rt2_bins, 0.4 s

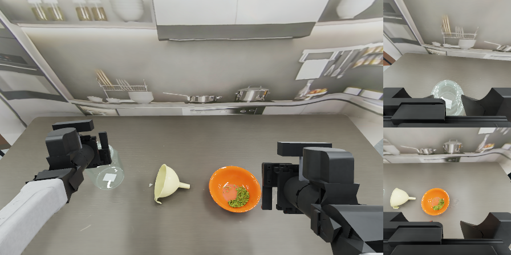R 338 -230 222, 73 -2 -68, -3 -100 0, 74. L 524 295 159, 88 12 -45, 13 -99 0, 74. Camera 94 -16 694, 72 0 -69, -1 -100 0

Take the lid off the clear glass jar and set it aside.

0 128 128 128 128 128 128 0 129 128 127 128 128 128 1
